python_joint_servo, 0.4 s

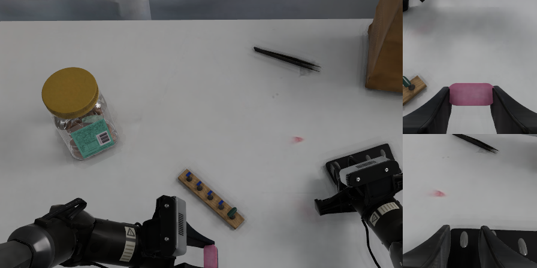R joints 2 117 -29 -3 -55 0, 388 -158 40, 82 32 -47, 36 -93 0, 25. L joints -9 93 -28 96 -46 -40, 207 70 89, 8 -77 -64, -100 -8 -2, 36. Camera -15 21 881, 48 7 -87, 5 -100 -5
right.servo_j([0.031, 2.045, -0.509, -0.046, -0.961, -0.005])
right.gripper.move(0.025)
left.servo_j([-0.161, 1.631, -0.496, 1.673, -0.806, -0.691])
left.gripper.move(0.036)

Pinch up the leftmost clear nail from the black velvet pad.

right.servo_j([0.024, 2.085, -0.524, -0.054, -0.989, -0.006])
right.gripper.move(0.024)
left.gripper.move(0.033)
